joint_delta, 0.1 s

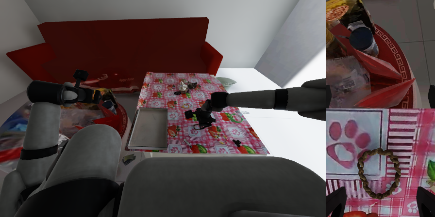R joints -64 53 -84 -111 6 47 -49, 420 -175 38, -1 0 -100, 100 0 -1, 66. L joints 13 47 51 -140 35 81 -24, 479 440 220, 75 11 -65, -2 -98 -19, 89. Torso joints 284. Base. Camera 64 58 544, 70 0 -72, -1 -100 0

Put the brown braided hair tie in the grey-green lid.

R507496500505498500504501 L500500500500500500500499 B500500500
